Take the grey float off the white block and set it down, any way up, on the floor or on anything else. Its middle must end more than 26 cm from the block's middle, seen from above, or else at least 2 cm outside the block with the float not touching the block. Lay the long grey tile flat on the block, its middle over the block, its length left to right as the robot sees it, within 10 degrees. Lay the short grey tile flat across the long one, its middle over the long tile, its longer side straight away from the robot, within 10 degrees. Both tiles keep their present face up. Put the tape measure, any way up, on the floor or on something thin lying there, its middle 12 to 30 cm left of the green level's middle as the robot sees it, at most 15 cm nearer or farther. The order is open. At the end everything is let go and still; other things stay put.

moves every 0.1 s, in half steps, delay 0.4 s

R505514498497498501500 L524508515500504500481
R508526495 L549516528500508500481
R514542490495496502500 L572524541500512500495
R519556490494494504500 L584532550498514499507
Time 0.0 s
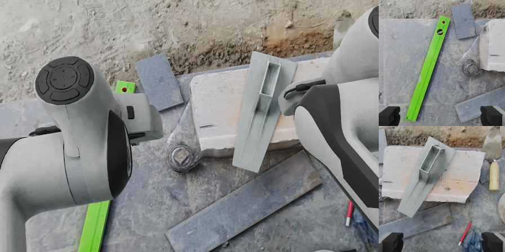C573 R565688315501600499598499521078e586603202 L465689297500600499599500516078e485604184

R521566489494494504500 L589536554496512499500
R517554493495494502500 L565530543496508499500
R518556492495494502500 L565528545497508497500
R518558492495492502500 L568528548497508497500
R522566491494492504500 L579530552497510497500
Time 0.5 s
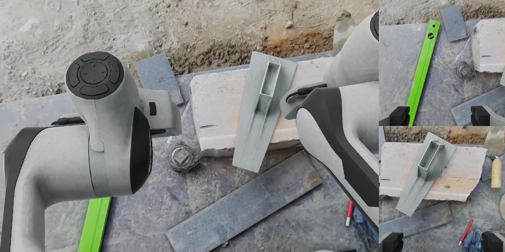C573 R567693313500600497598501521078e586603203 L476692302499600501600501508058e483602188

R520554492495492502500 L563526542497506497500
R520556492495492502500 L567530544496506499500
R522560491495492502500 L570532547496508499500
R525566490494492504500 L581534553497510497500
R522556491495494502500 L567528544497506497500
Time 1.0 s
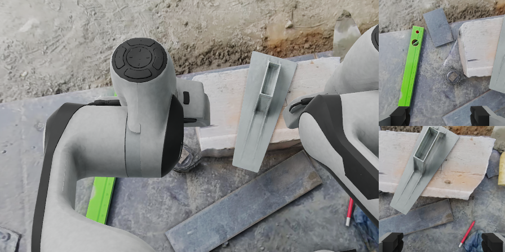C573 R569700312498600495597503523078e586602206 L487695308499600501600501501058e482599197

R522558491495494502500 L568530546495506496500
R522560491495492502500 L572532547497508497500
R526566488494492504500 L581534553497510497500
R522556491495492502500 L565530543496506499500
R523558489495492502500 L569532544496506499500
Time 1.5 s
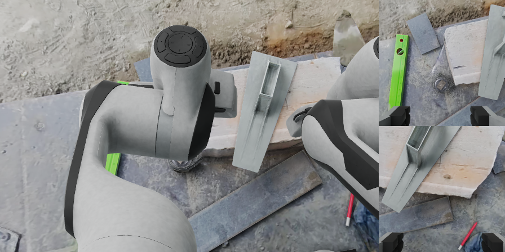C573 R571709310496600492597506525078e586600211 L499699315499600502600502494058e483597208

R523560489495492502500 L570534549496508499500
R524566487493492502500 L578536554498510499500
R521556489495494502500 L563532544497508501500
R521556489493494502500 L564536547497510503500
R523558489494492504500 L565540549497512503500
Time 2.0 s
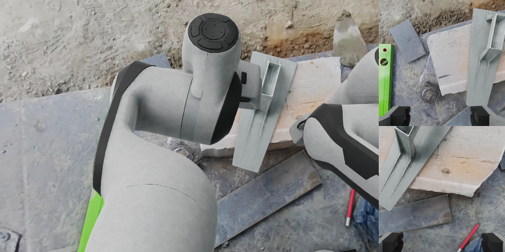C573 R574717309494599489596509528078e586599217 L511703322500600501599500487058e484597219

R524562487494492504500 L574542554499512502500
R519552490495494502500 L560538545499508502500
R514548490495496502500 L562544546497508501500
R512544491495496502500 L564550547497510501500
R512542491496496505500 L569554551499510502500
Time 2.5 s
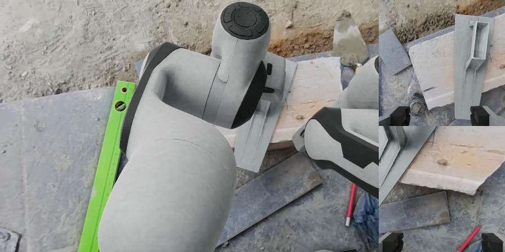C573 R577725307494599486595511530078e585597225 L523707329500600501598500479058e486598231

R509534493496496505500 L571562551499506502500
R506526494 L566566547
R504518495 L557562542
R501514498 L545554535
R501512498 L535546532
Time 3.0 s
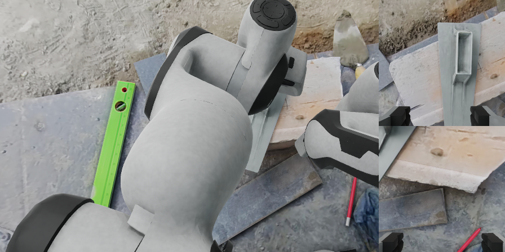C573 R579731306493598483594512532078e585597232 L534713335501600501596500473058e488602243

R501510498 L528540527
R501508498 L523534523
R501506498 L518532519
L517530519
L515528518
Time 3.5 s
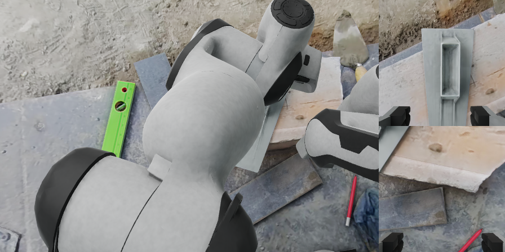C573 R580733305492598482594513533078e584597235 L543721341501600501596499471058e491607254

L513528517
L514528516
L510524514
L507518511
L503514510
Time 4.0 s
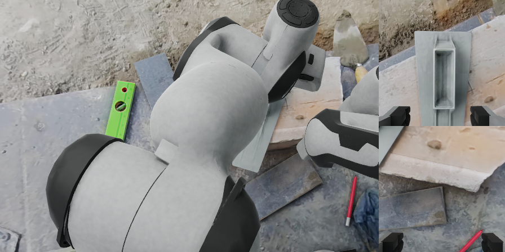C573 R580734305492598482593514533078e584597237 L546725342501600500596499471058e492609258

L501512509
L501512509
L501512509
L502512507
L502510505
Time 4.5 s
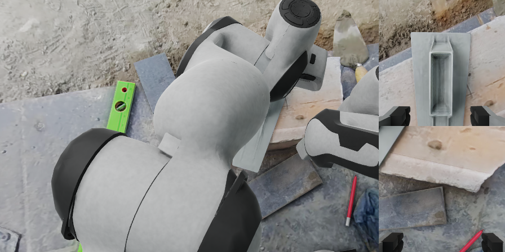C573 R580734305492598482593514533078e584597237 L547726343501600500596499472058e493611260

L501506503
hold
hold
hold
hold
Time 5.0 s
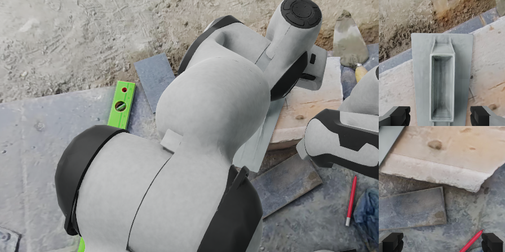C573 R580734305492598482593514533078e584597237 L548728344500600501596500472058e493611261

hold
L502516501
L503530503500502500500
L503532503
L503538503
L505536504
L505534504
L505524504
L505522504
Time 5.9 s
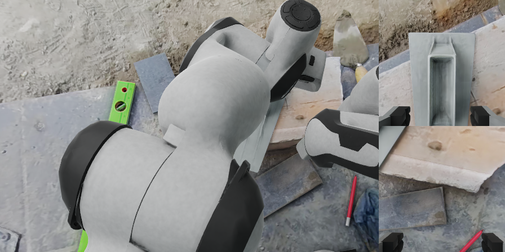C573 R580734305492598482593514533078e584597236 L548731345500600501596500471058e494613263

L502520505
L502520505
L501522503
L501520503
L501514503500500500494
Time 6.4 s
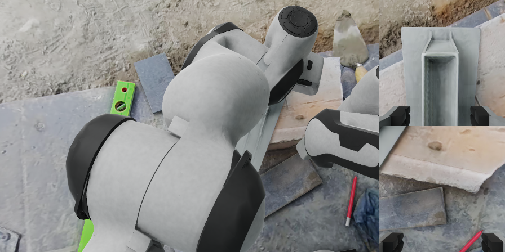C573 R580734305492598482593514533078e584597236 L548736345500600501596500471058e495615266

L501510503500500500494
L503504503500500500489
L503502503500500500489
L501502503500500500489
L501502503500500500489
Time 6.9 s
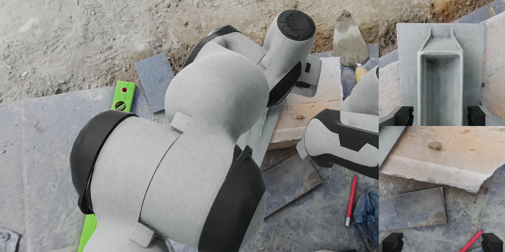C573 R580734305492598482593514533078e584597236 L548739345500600501596500471051e495616268

L499502502500500500489
L502502501500500500489
L502502501500500500494
L502502501500500500494
L502502501500500500494
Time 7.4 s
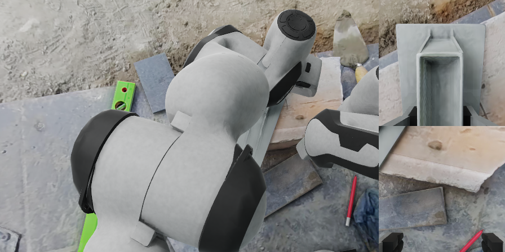C573 R580734305492598482593514533078e584597236 L548739345500600501596500471030e495617268

L502502501500500500504
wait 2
L496476501500504500500
L490450498498508499500
L460442494498512499500
L431436484498516499500
L413438475498516499500
L398450463496516499500
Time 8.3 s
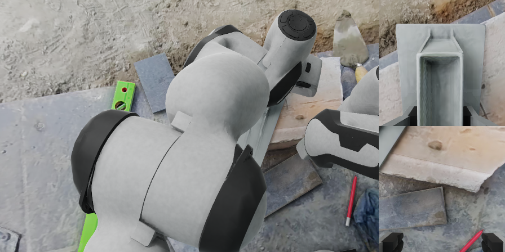C573 R580734305492598482593514533078e584597236 L548739345500600501596501471030e495616268

L393462455496516499500
L391470450496516499500
L415474452497512497500
L417474453499512497500
L415474454499514496500
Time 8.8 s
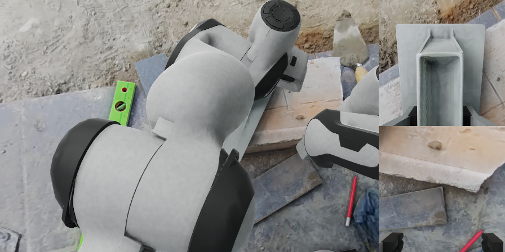C573 R580734305492598482593514533078e584597236 L538734347499600502593502464030e491613264

L404474453499514496500
L418474457499512496500
L413476458501512496500
L411476457501514496500
L403478456501514496500
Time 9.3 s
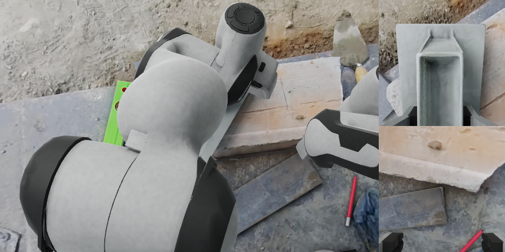C573 R580734305492598482593514533078e584597236 L522733344498600500590502457030e486609260

L417478459501512498500
L413478458501512498500
L411478457501512496500
L405478457501514496500
L419478460503510497500
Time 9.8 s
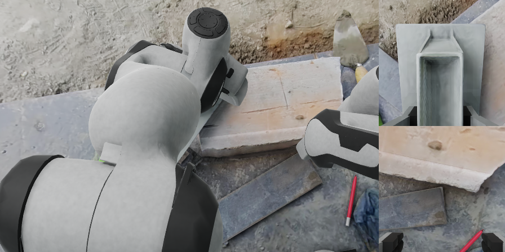C573 R580734305492598482593514533078e584597236 L507733341499600500587501451030e482606256

L417480459503510497500
L416482457503512497500
L408484456501514496500
L421484459501512496500
L419486458503512497500
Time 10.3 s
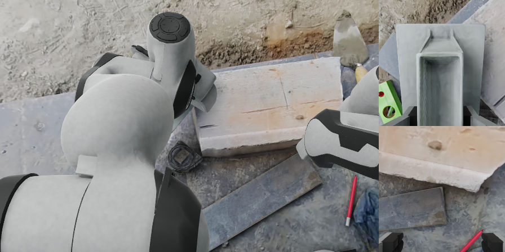C573 R580734305492598482593514533078e584597236 L491733339499600500584501445030e478605252

L419490460503512497500
L411492457503514497500
L427490461501510498500
L425492460501510496500
L423494461503512497500
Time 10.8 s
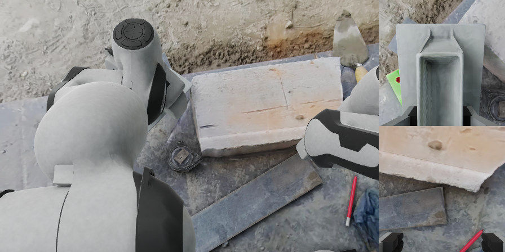C573 R580734305492598482593514533078e584597236 L476733336499600500580501440030e475604250

L414498460503514497500
L428498463503512497500
L426504465501512496500
L425508466501512496500
L419514466501512496500
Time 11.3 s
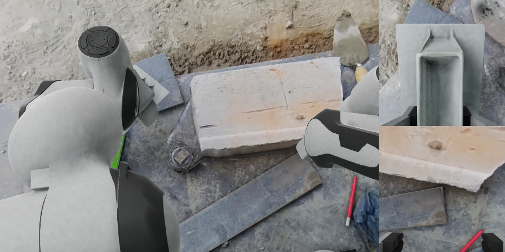C573 R580734305492598482593514533078e584597236 L461735333499600500576501434030e471604250

L432512471501510496500
L429514472503512497500
L426516475503512497500
L417518476503514497500
L430514481501512496500
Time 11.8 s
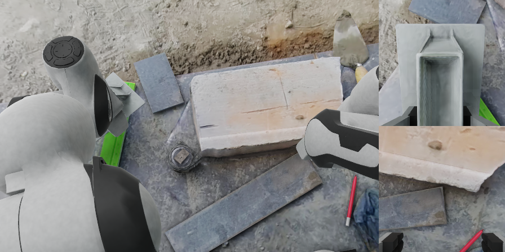C573 R580734305492598482593514533078e584597236 L446737329498600499571501430030e467604250

L426516482501512496500
L423518485501512496500
L414520484503514497500
L429516485503510497500
L431526486503512497500
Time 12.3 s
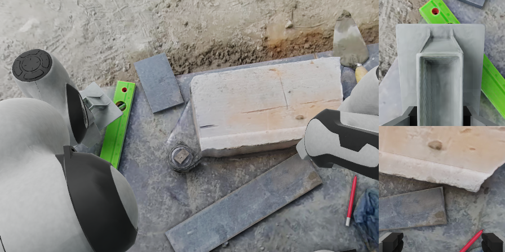C573 R580734305492598482593514533078e584597236 L431742325499600499566500425030e461607252

L437532486501512496500
L448530490501510496500
L460536492503508497500
L472536494503506497500
L482534496
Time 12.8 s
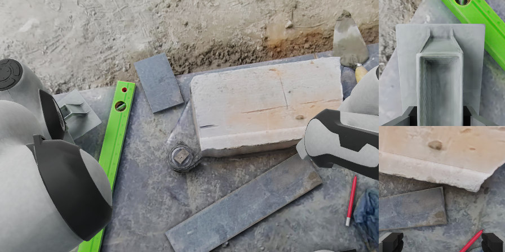C573 R580734305492598482593514533078e584597236 L418746323499600500562500421030e455610255

L487522495
L491518497
L491512497
L491510495
L491510495
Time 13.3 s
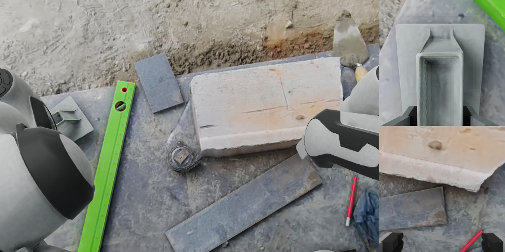C573 R580734305492598482593514533078e584597236 L413754322500600499559500419030e449615259

L492508493
L492508493
L495510492
L495510492
L495510492
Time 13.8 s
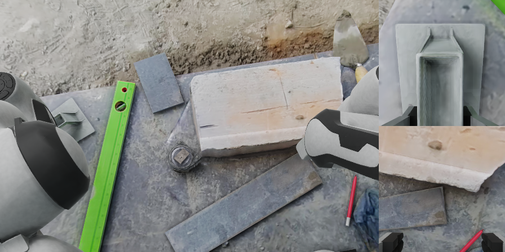C573 R580734305492598482593514533078e584597236 L412758322500600500559500419030e447618262

L495510492
L495510492
L495510492
L495510492
L495510492
L495510492
L495510492503502499519
L495510492503502499519
L495508492501502498514
L495502492
L495494496
L498490499
L502490501
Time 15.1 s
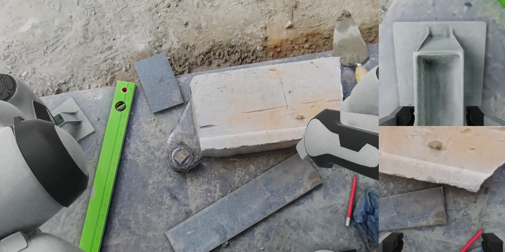C573 R580734305492598482593514533078e584597236 L412760322500600500559500419050e447619263

L504490499
L506464500
L506436500
L522400493500500500530
L540374485498500499530
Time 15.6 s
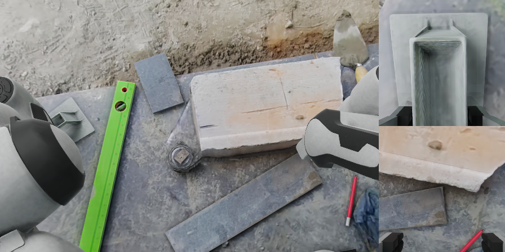C573 R580734305492598482593514533078e584597236 L411761321500600500558500419048e446618262

L570394472498498499517
L592422463
L607456456496494499500
L616480457494492498500
L615492459494490498500
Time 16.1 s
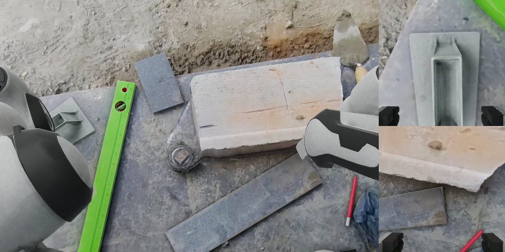C573 R580734305492598482593514533078e584597236 L412749324500600502558502418080e450614258

L612494462496490501500
L579494469499492502500
L579494471501492503500
L580494472501492503500
L594494470499492502500
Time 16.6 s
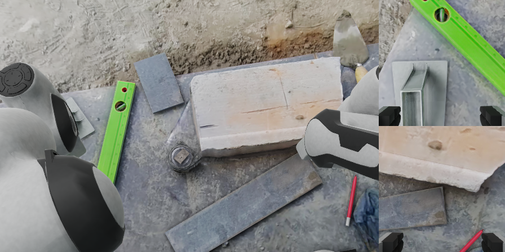C573 R580734305492598482593514533078e584597236 L431742320501600500558500419077e460606250

L573494473499492502500
L578494473501492503500
L580494472501492503500
L592494469501492503500
L573494473501494503500
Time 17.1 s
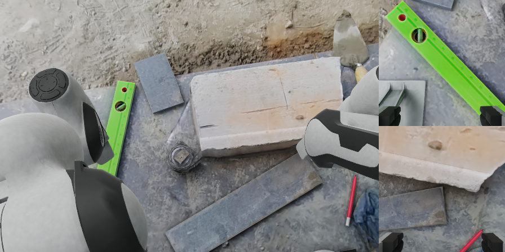C573 R580734305492598482593514533078e584597236 L444743317501600500560499420077e465604248

L576494472501492503500
L579496471501492503500
L590498469501492503500
L571496475501492503500
L573500473501492503500
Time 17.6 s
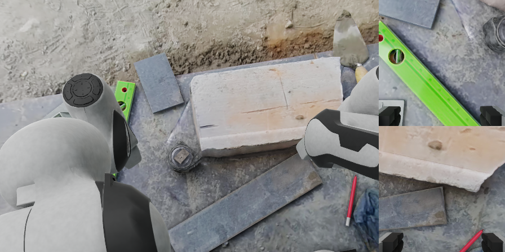C573 R580734305492598482593514533078e584597236 L458743315501600500561499421077e470602246

L576504472501492503500
L587508470501492503500
L590514469501494503500
L582516472
L568518476
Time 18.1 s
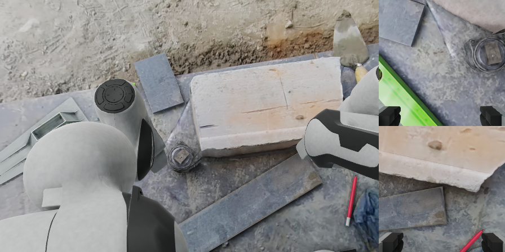C573 R580734305492598482593514533078e584597236 L472743313501600500563499422077e474602245

L554520479
L545522482
L536524483
L531522486
L524522485
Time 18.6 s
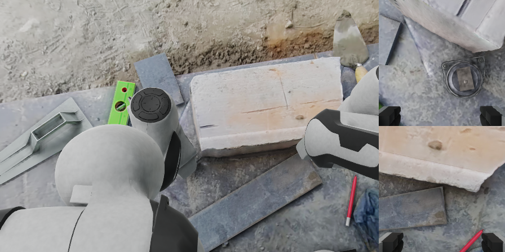C573 R580734305492598482593514533078e584597236 L487745309501600501564500423077e478602245

L522520487
L519518488
L519518490
L517516489
L512514491
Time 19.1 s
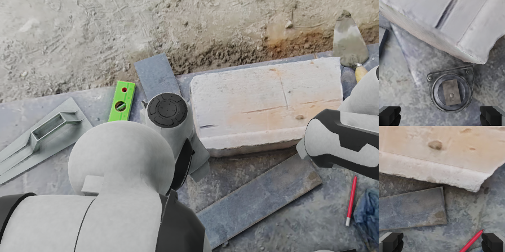C573 R580734305492598482593514533078e584597236 L493747308501600501564500423077e479603248

L509512493
L505510493
L502510494
L502508494
L502508494
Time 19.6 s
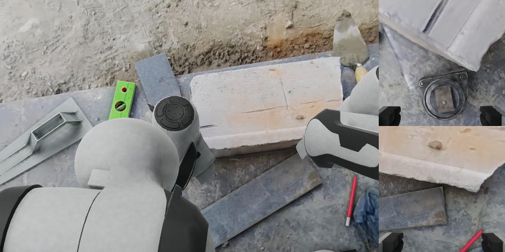C573 R580734305492598482593514533078e584597236 L496749307501600501564500423077e480603249

L504508495
L503506497
L501504496
L500500500
hold
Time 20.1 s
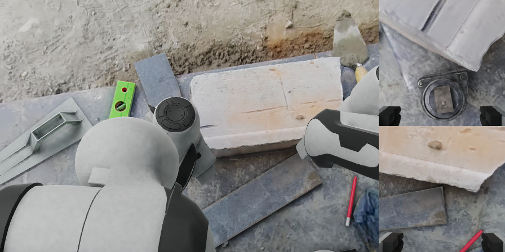C573 R580734305492598482593514533078e584597236 L496749307500600501565501424077e480603250

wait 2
L492504493500498500500
L484510486
L478516477500494500500
L475522470500494500500
L482528474
L489532479
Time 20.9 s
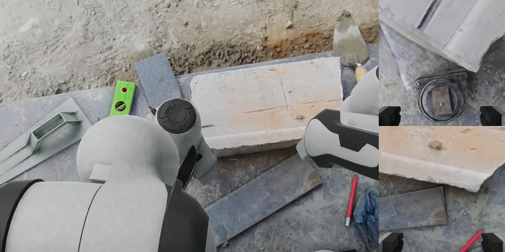C573 R580734305492598482593514533078e584597236 L496750306500600501565501424077e480604251

L497534486
L501538492
L505538498
L508540503
L512534513
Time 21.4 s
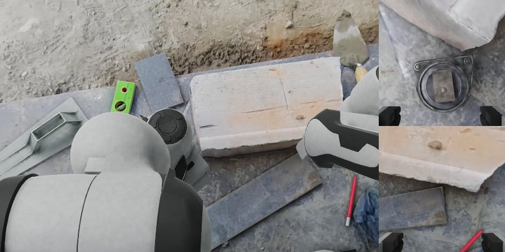C573 R580734305492598482593514533078e584597236 L492754303500600501567501426077e479605254

L515528518
L516522521
L515518523
L515514523
L513510522
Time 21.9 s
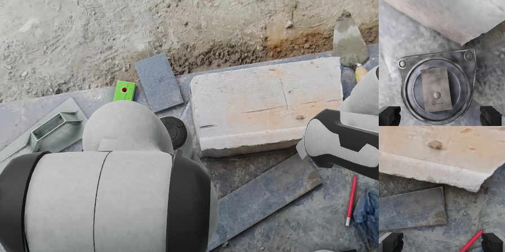C573 R580734305492598482593514533078e584597236 L493760302500600501567501426077e481609260

L512508519
L510508514
L507506509
L506506506497498501495
L504504506497498501495
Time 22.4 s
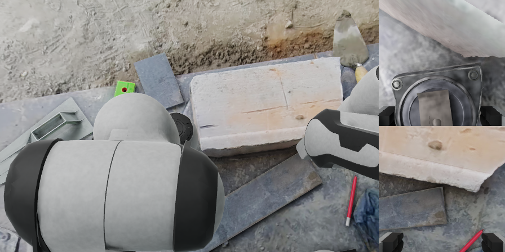C573 R580734305492598482593514533078e584597236 L495762304500600501567501426077e483611263

L504504506497498501491
L502504505497500501491
L503504503497500501495
L503502503497500501491
L503502503497500501495
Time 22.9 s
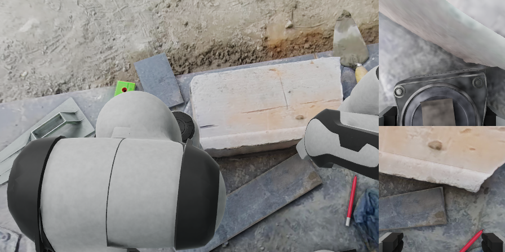C573 R580734305492598482593514533078e584597236 L496762305500600502568501426069e483612264

L503502503497500501495
L503502503498500499495
L503502503498500499506
L503502503
L503502503
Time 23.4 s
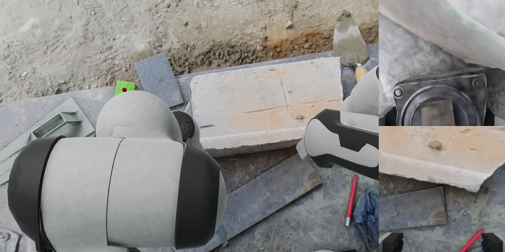C573 R580734305492598482593514533078e584597236 L496762305500600502568501426066e483611264

L503502503
L503502503
L503502503
L503502503
L503478503
L503454503
L495430502
L481408500
L447412489501494503500
L418426474503488503500
L409444465503486503500
L401462456501486503500
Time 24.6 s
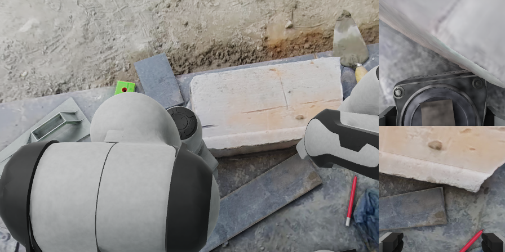C573 R580734305492598482593514533078e584597236 L498759306501600499568499427066e481610261

L403474452501484503500
L400480453502484501500
L422482463502488501500
L419484464504490501500
L417484466504488501500
